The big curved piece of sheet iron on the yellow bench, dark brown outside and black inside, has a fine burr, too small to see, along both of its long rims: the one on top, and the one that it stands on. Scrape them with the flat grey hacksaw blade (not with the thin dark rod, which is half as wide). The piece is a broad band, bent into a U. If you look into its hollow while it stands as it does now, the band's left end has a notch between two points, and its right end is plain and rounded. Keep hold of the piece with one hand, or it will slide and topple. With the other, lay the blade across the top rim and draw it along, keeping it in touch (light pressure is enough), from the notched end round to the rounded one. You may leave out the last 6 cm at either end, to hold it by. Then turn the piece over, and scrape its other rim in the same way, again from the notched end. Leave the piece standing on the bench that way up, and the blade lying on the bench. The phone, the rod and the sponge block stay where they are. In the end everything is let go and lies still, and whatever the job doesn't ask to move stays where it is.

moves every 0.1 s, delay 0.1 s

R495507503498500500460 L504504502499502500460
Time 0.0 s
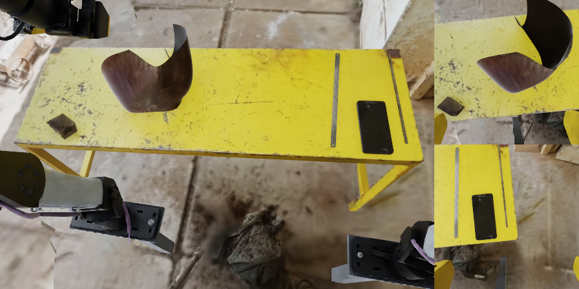C563 R600603330508590544599499483095 L426600361508587548599500483094

R491515507497500501460 L507508503497504500460
R484526512495501502461 L512514506495508500464
R480534515493502502481 L517518508494511500484
R479537518493503502490 L520521508493513500492
R487526514495504501500 L516514506495510499500
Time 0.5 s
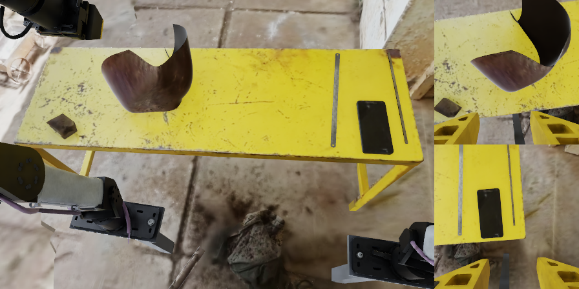C563 R596609332506592540599500485037 L428603362510589544598500479041

R488525514496505501500 L516513506496510499500
R486526515496505500500 L517514507495511498500
R481534517494504501500 L521518507494513498500
R485528513494503501500 L517515506495511498500
R486528514495504501500 L518516505495512498500
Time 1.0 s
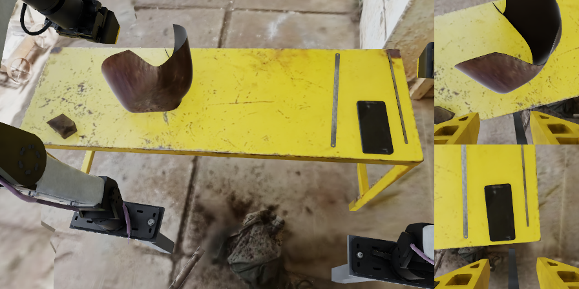C563 R587622338504595531599501484037 L434610365515593535594497467041

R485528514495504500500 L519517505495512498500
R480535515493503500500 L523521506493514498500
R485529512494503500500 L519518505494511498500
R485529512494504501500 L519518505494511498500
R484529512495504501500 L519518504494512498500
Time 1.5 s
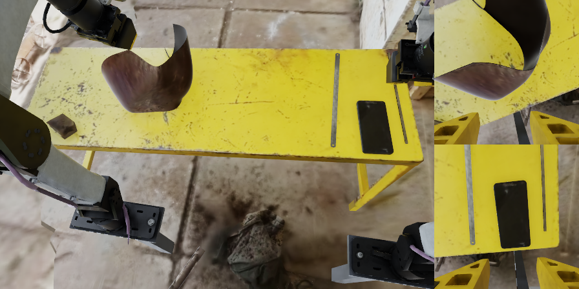C563 R580634344504597523598500483037 L439617368518595526590494456041

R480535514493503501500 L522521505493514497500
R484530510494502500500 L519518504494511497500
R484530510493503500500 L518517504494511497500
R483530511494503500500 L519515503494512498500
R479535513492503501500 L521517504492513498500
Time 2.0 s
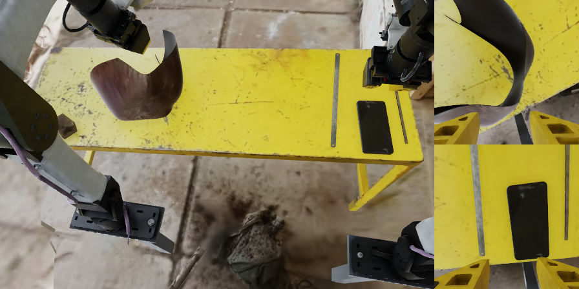C563 R574645349502599516598501481037 L445624370521596517584490447041

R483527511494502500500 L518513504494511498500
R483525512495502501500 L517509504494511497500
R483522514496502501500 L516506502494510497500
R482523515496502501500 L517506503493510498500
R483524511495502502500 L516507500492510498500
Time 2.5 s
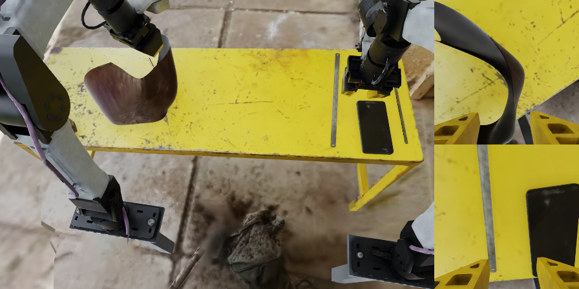C563 R568656353502600508598499480037 L449630373523597508578487439041

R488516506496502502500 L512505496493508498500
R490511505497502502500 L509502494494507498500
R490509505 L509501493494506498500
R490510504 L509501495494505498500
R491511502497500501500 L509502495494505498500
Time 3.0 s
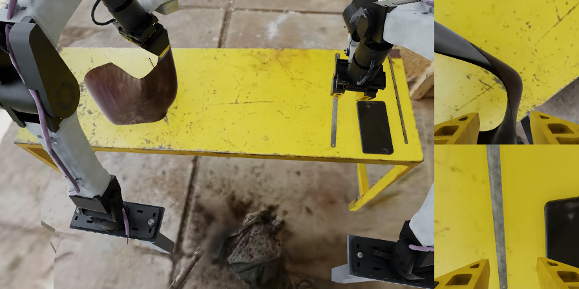C563 R564664357502600504598499478037 L453633376523597502574484434041

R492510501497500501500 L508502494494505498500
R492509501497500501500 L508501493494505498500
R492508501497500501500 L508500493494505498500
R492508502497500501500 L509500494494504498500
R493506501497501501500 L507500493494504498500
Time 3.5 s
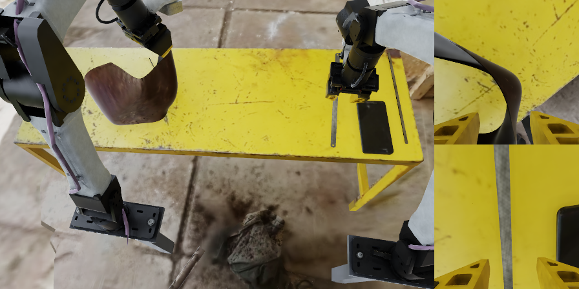C563 R563667358501600503598499478037 L454634376523597499572483432041

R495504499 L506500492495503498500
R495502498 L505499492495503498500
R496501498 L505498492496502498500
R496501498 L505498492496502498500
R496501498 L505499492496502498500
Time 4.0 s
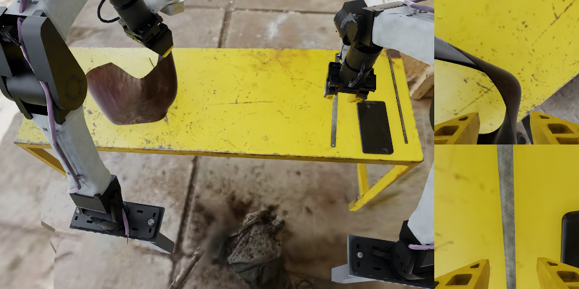C563 R562669359501600503597500478037 L454634377523597498571482432041

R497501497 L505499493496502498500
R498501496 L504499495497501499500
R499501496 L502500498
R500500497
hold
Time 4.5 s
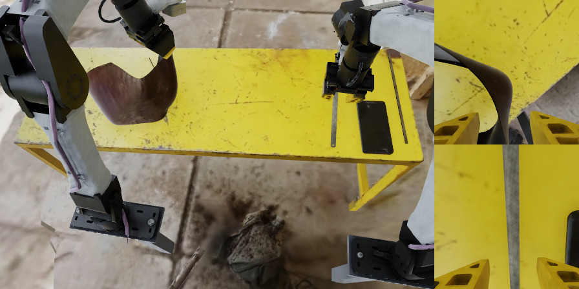C563 R561669359500600501597500478037 L456634375524597494569478431041

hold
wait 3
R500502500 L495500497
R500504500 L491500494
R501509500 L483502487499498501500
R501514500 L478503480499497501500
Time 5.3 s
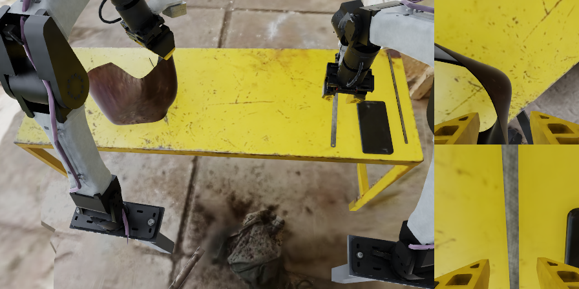C563 R561669359500600501597500477037 L455635374524597492569477431041

R501519500 L476504479500496501500
R502523498 L479505482501497501500
R502522498 L488510488501498501500
R502519499 L493514493500499502500
R502515500 L495514496500499502500
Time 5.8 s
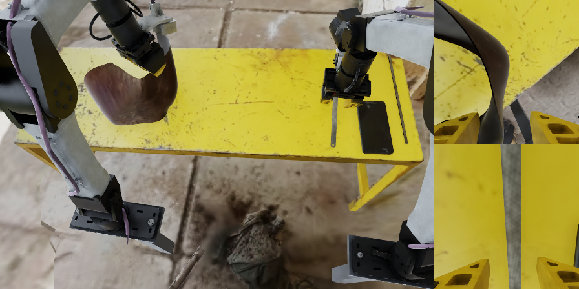C563 R561674359500600500597500477037 L450639366523596487572474435041

R502512500 L496511498501499502500
R502511499 L497510498500499502500
R503511498 L497510498
R503511497 L497510498500499502500
R503511497 L497512498499499502500
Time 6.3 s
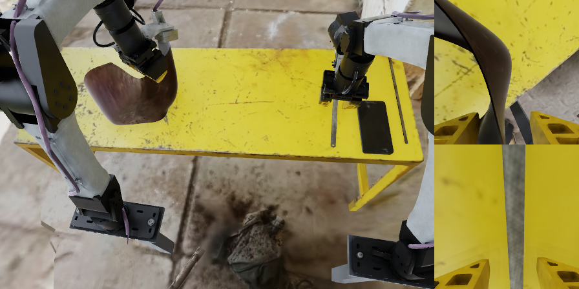C563 R561677359500600501597500477037 L449643365522596484572473436041

R503511497 L497512498
R503509497 L497511498499499502500
R503508496 L497509498499499502500
R503507496 L498507499
R503507496 L497506499
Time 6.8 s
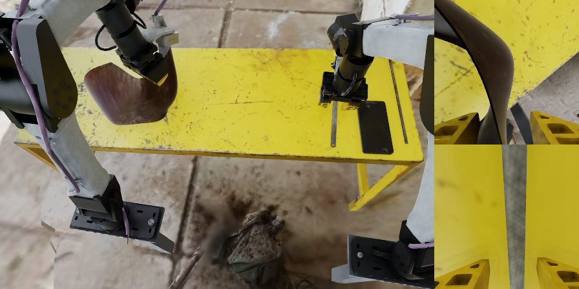C563 R561678359500600501597500477037 L449645365522596484572473436041

R503506497 L497506498
R503505497 L497506498
R503505496 L497505498
R502505496 L498502499
R502505496
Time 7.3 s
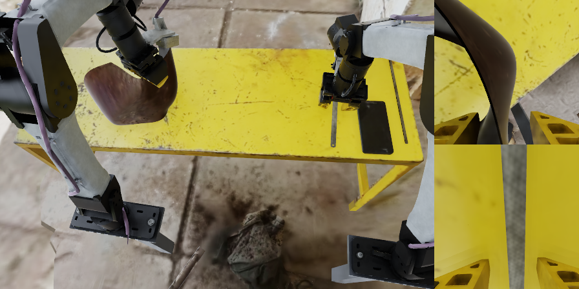C563 R561678359500600501597500477037 L449647364521596483572473436041

R502505496
R502505496
R502505496
R503505496499500499464 L500500500500500500460
R503505496499500499464 L500499500500500500460
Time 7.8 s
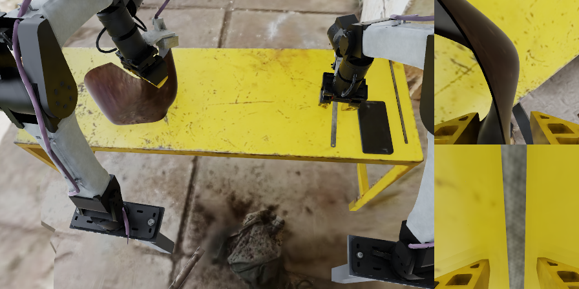C563 R561678359501600501597500477026 L449647364521596484573474437030

R501505496499500500486 L500499500500500500482
R501505496499500500490 L499498500500500500495
R501505497499500500490
R501505496499500500490 L499498500500500500496
R501505497
R501505496
R501505496
R501505497
R501505496
R501505496
R501505496
R501505496
R501505496
R500501496 L500497501
R499496496499499500490 L500495501500498500496
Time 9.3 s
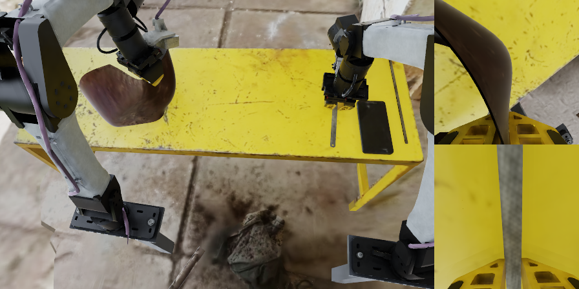C563 R561678359501600501597499477012 L449647364521596483573473437005

R492488497499496500490 L500491505501494500496
R486480499499493500490 L500488507501490500496
R473474501499488500490 L500487510501484499496
R463471504500483501490 L499489512501479499496
R457475505501480501490 L499492513500475498496
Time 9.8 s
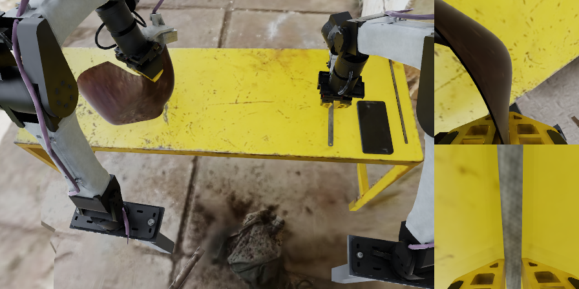C563 R557675359501600501599499483012 L449644365521596485577474443005

R456483502499478500490 L499493514500474498496
R467491499498482499490 L500494514501478498496
R467493500498482499490 L501495516502478498496
R466493501499481499490 L501496518503477498496
R470492504500484499490 L501497517504480497496
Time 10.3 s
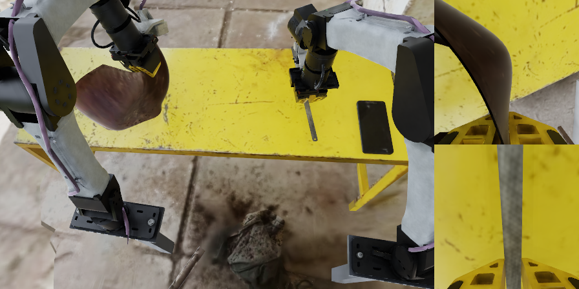C563 R540671361500600501600500507012 L448643368524596488590473465005

R465493504501482500490 L501497519504479497496
R463495503500481499490 L501497519504477497496
R469496503500483499490 L501497517504480497496
R466499503500482499490 L500497517504477497496
R466501502500481499490 L499496518504475497496
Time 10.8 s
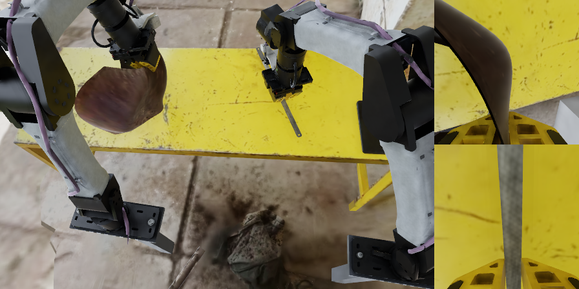C563 R526671363499600501596500528012 L448643372527596494595473486005

R475499503500485499490 L500496515504480498496
R478502502500486499490 L499496514504478497496
R482504501500488499490 L499496515504476497496
R485507502500490500490 L498496517504473497496
R488510501500492500490 L498493519505471497496
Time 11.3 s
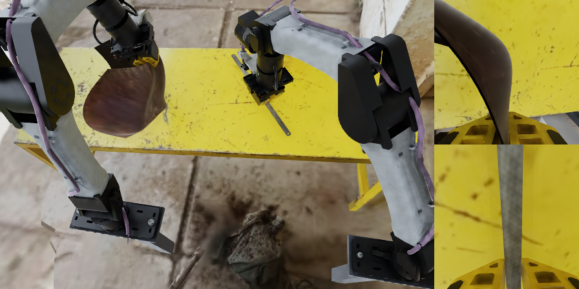C563 R516674364500600501590500544012 L448644376527596500596473509005

R493509501501495500490 L498492520506470498496
R495507504502496500490 L497492520506469498496
R496503505503497501490 L496491520506469498496
R497502502 L496489520507469498496
R498502501 L496488520508469499496
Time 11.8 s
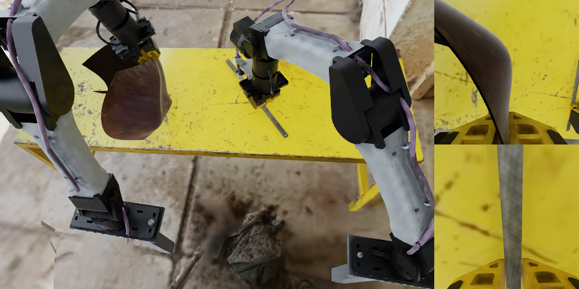C563 R514678364500600500588500547012 L447645381526596508587473540005

L496487520508469499496
R498499501 L496487520508469499496
R498499501 L496487521508469498496
L496487521508469498496
L497487520508470499496
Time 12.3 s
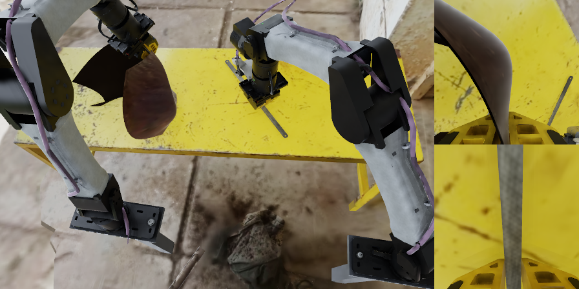C563 R514678364499600501588500548012 L445646386520597517568474568005

L498487520509470499496
L499487521509470499496
L499487522509470499496
L499488523509470499496
L498489524509470499496
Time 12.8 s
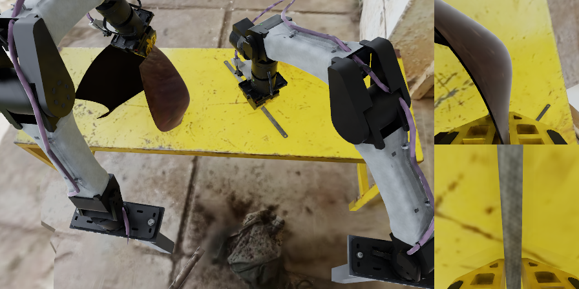C563 R514678364499600501587500549012 L444645390511597523543474587005

L498491526509470499496
L499493527510471499496
L499496527509474499496
L500496523509481498496
L501496521509485498496
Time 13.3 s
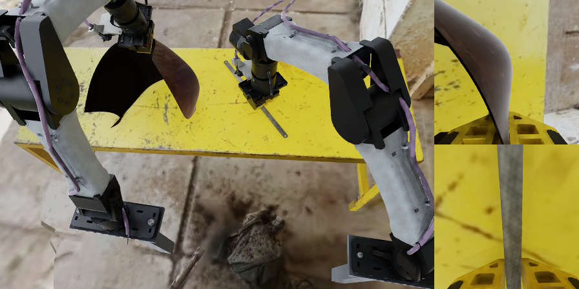C563 R514678364499600501587500549012 L443646393502596527516473595005

L501496520509487499496
L502496518508490499496
L503498516508493499496
L503499515508495499496
L503499514507497499496
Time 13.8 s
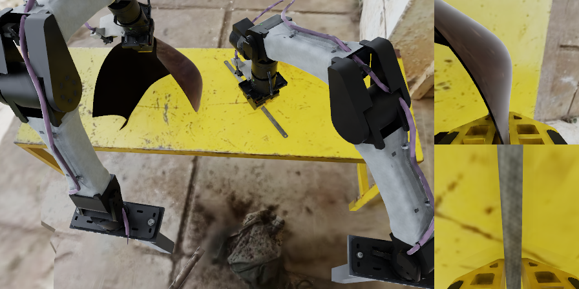C563 R514678364499600501587500549012 L442647396498596529503471596005

L504499513506498499496
L504499511506498499496
L503499510506498499496
L504499510506499499496
L504499510505499499496
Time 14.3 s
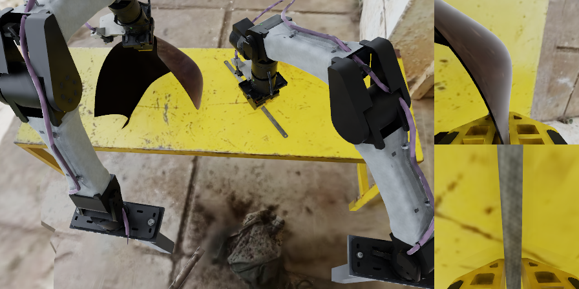C563 R514678364500600501587500549012 L442647397497595530501470595005

L503499509505499499496
L502500507504499499496
L501500505
L501500503
L501500502
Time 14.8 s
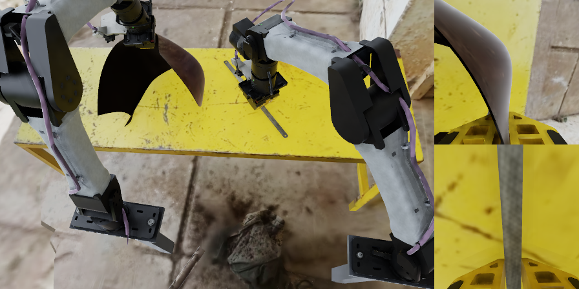C563 R514678364499600501587500549012 L443647398498594533500467594005

hold
hold
hold
R500499499499500500535 L500500501501500500532
R500499500500500500535 L500500501500500500532
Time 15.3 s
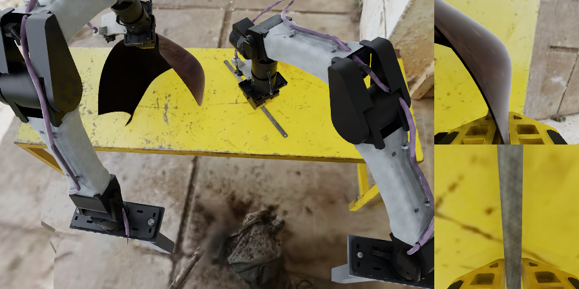C563 R513678364499600501587500549016 L443647399498594534500466594009

R501500499499500499525 L499500499499500500522
R502502498 L498501495
R502502498 L498501494497500501500
R501503498 L498501494497500501500
R500500497500501500500 L498497494497501501500
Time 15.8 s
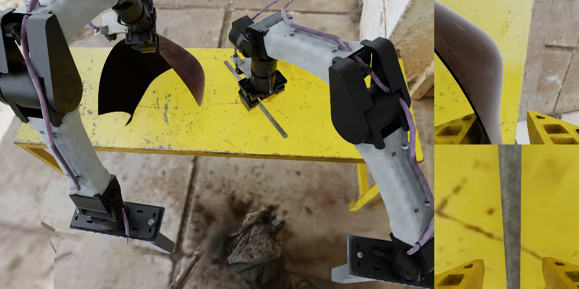C563 R513677365499600502587500549046 L443647400498593536500464593035

R499496497502501500500 L499493494
R495485497505502501500 L502482493
R492475496509502502500 L504471492499502501500
R485467496516504504500 L509462489499505501500
R479461497522505506500 L513458485499507501500
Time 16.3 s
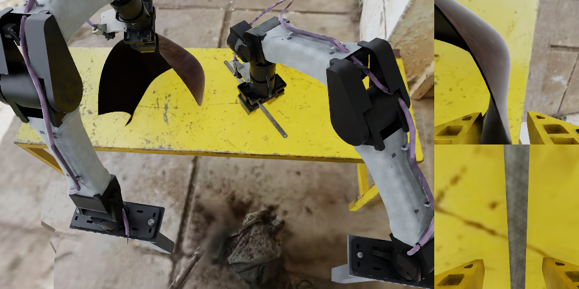C563 R513678362502600502587497549046 L444643398498594533501467594035

R474465500527507508500 L518462482497510502500
R471471503530508510500 L522468479495513503500
R471478506532509510500 L527478479493515504500
R471479509533510511500 L530489478492517504500
R469476512534510512500 L532504478491518505500
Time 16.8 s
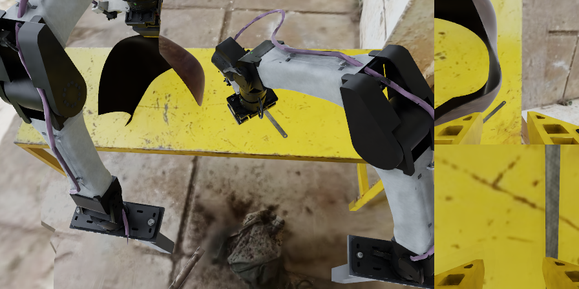C563 R506673356500597524589489545046 L452630395501594534511466594035

R469471512535510513500 L534516478489518505500
R469468512535511513500 L535525479489518505500
R469466510535511513500 L536527481491517504500
R477468512528509512500 L524520487494512503500
R480468509527509512500 L523524487494512503500
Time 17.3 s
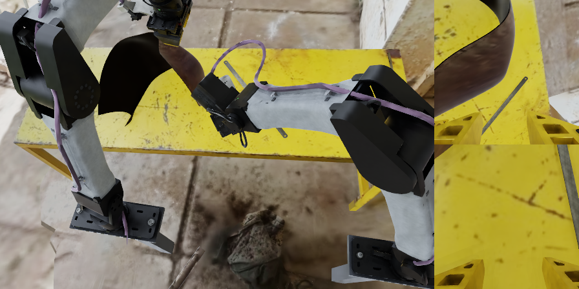C563 R495673353497583556592480535046 L467631386503597525534475591035

R481467507528510513500 L525529488494512503500
R485469507524509512500 L521528490494511503500
R481469502525508512500 L527531489494512503500
R480470501527508512500 L529531489494513502500
R486475502523508511500 L524527491495511502500
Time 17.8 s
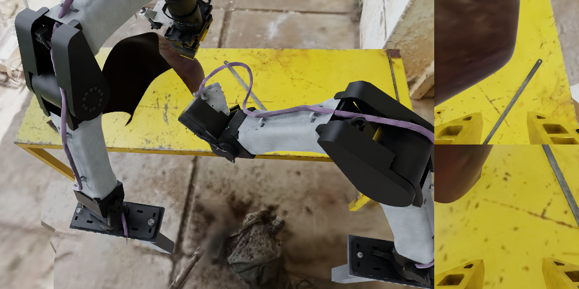C563 R488669352496567574594478525046 L476638381502598521546481587035

R485479500523508511500 L527530488494512502500
R486483501524509510500 L529531487494513502500
R491488501521509508500 L524527489495511502500
R490489499521508508500 L527530487494513502500
R490485501523509509500 L529530487493514502500
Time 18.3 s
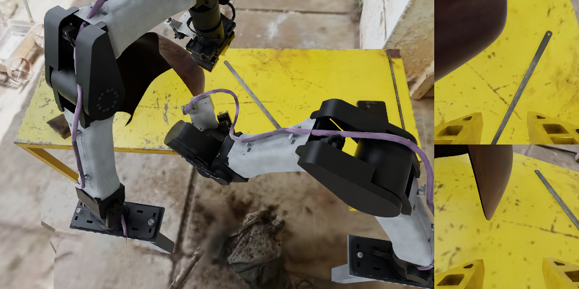C563 R481666350496547588597480516046 L487645376503599517558485580035

R493484503520508508500 L523526489494512502500
R493484503520508507500 L528526488494514502500
R492480504521508508500 L531523488495515502500
R494481504518507507500 L526517492496512501500
R492480504518506508500 L528522489495513502500
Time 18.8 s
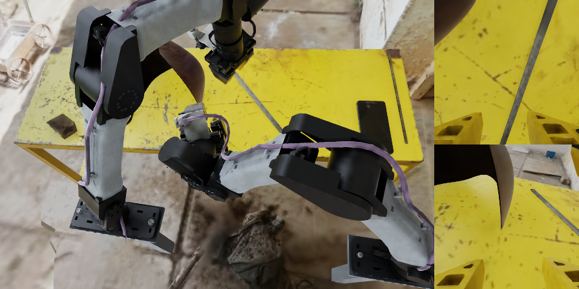C563 R477665350499529596598481507046 L496653372502599511568490572035

R491477505518506509500 L526524487494513502500
R492477505516505509500 L521522490494511502500
R494481505514504508500 L520523487494511502500
R495482504512504508500 L516522488494510502500
R495484505511503508500 L515521490495510502500
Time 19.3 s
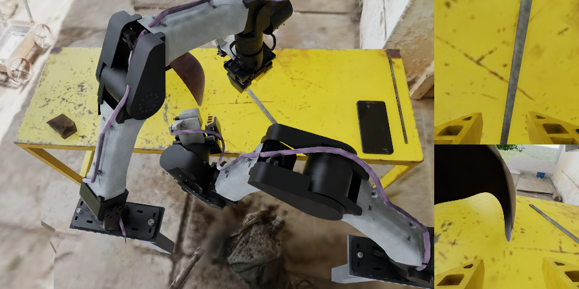C563 R474664351502514599598482500046 L506659368502600508578494562035

R496486504510503507500 L514521491495509502500
R498486502508502507500 L510517493496507502500
R499487502507502506500 L508515494496506502500
R500488502506502506500 L506513494496505502500
R499490502506502506500 L506514494496505502500
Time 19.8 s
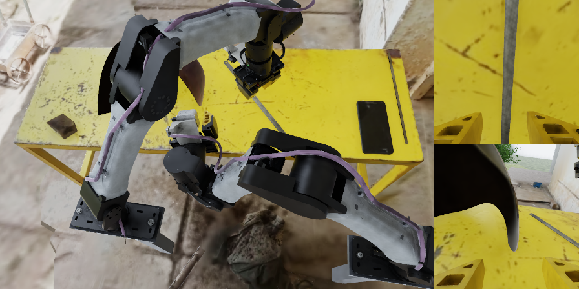C563 R472663352504505600599485497046 L511664366501600505583496556035

R500492502505502506500 L506515492496505502500
R500493502505501505500 L505516492495505502500
R500493502505501505500 L506516493495505502500
R500492502505501505500 L505513494496504502500
R501492502504501505500 L502511495496503502500
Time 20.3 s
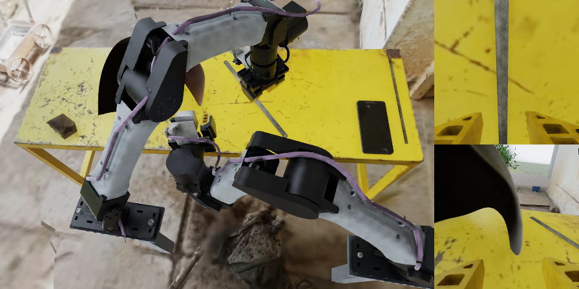C563 R471663353505501600599486495046 L513667365501600504585497553035

R502491501503501505500 L500509494496503502500
R502491501502501505500 L499509495496503502500
R502492501502501505500 L499509495496502502500
R502493501502501504500 L499509495496502502500
R501494501502500503500 L498508495497502502500
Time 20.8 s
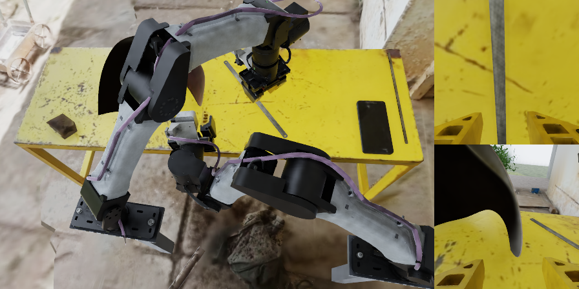C563 R471662353506499600599488494046 L514667365501600503586498552035

R501496501 L498505496
R500498501 L499502498
hold
hold
hold
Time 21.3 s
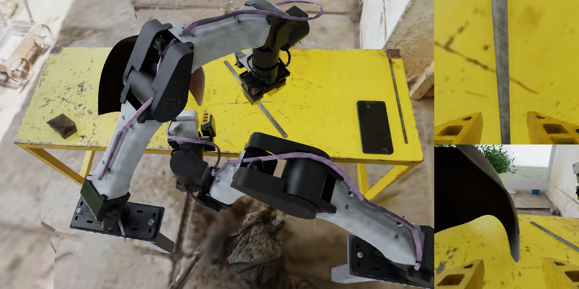C563 R472661353506498600599491494046 L514669364499600501586500550036

hold
R500501504 L500503499
R501501508 L500506499
R502502517 L499513499
R503502525 L499519500
R502504522 L500517501
R501507520498499498500 L502515503
R498508516498498497500 L503513503
R497508515498498498500 L502512503
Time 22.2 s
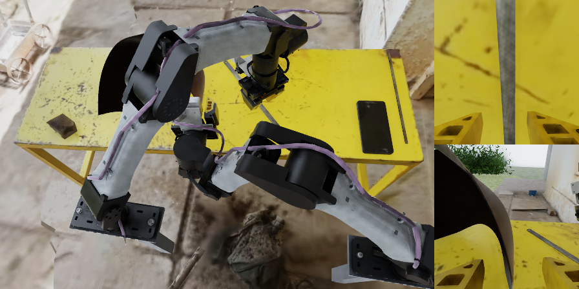C563 R474660361508497600599491492046 L513674363498600500587502550036

R497508513499497498500 L502512502
R499508510 L502510502
R499508510 L502509502
R498506509 L501509502
R497505510 L501509502
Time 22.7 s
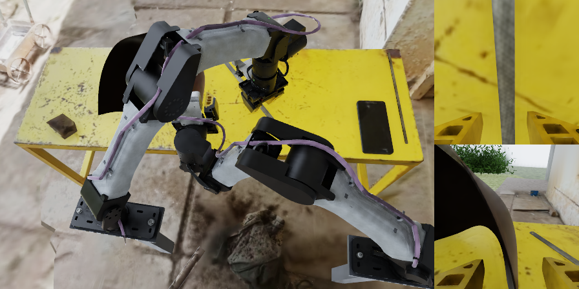C563 R473660365507497600599490493046 L513677363498600501587501550036

R498506511 L501510502
R499507509 L501508502501500499500
R499507506 L501507502
R499507503 L501505501
R498506502 L501505501
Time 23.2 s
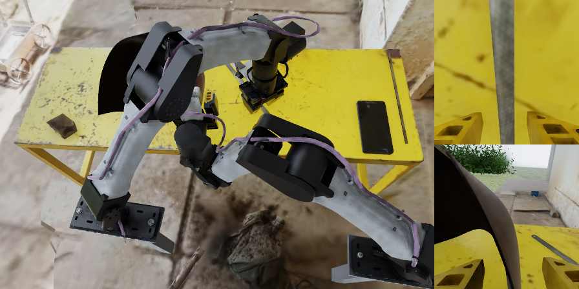C563 R473660368506497600599490493046 L513678363499600501587501550036

R498506502 L501505502
R499506502 L500505502
R499505502 L501505501
R500504501 L501505501
L500505502
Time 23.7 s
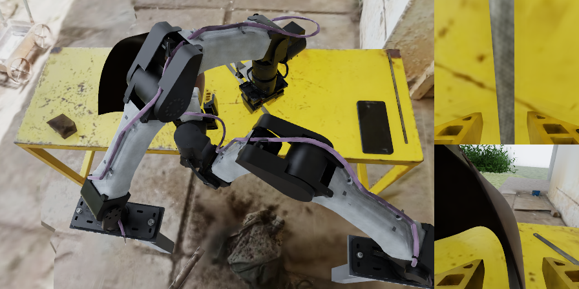C563 R473662368505498600599489495046 L513678363499600501587501550036

L501505501
L501505501
L501505501
R500499500500501501460 L500505502500500499464
R500499500500501501460 L500505502501500499464
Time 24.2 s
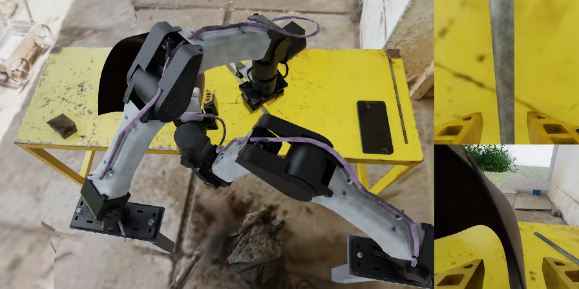C563 R473662368505498600599489495035 L513678363499600501587501550025

R500499500500501500477 L499505501500500500485
L499505501500500500489
L499505501500500500489
L499505501500500500489
L499505500
L499505500
L499505500
L499505500
L499505500
L499505500
L499505500
L499505500
L496496501
L493488502501499499490
L484469505502499498490
L477450507503498497490
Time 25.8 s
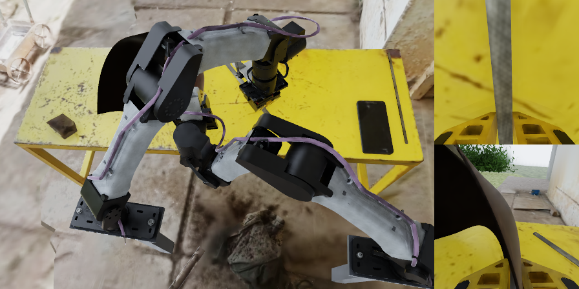C563 R473662368506498600599489494005 L513678363499600501587500550012

L468433512505496495490
L463420518508495492490
L471435514507496493490
L468441511506497494490
L464447509505497494490
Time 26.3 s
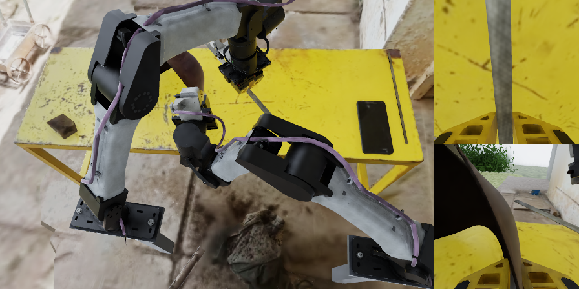C563 R473662368506498600599489494005 L503660368505600506584493553012

L453444508505496494490
L447435511507494492490
L444433512509494491490
L444438508509495491490
L448451503507496492490
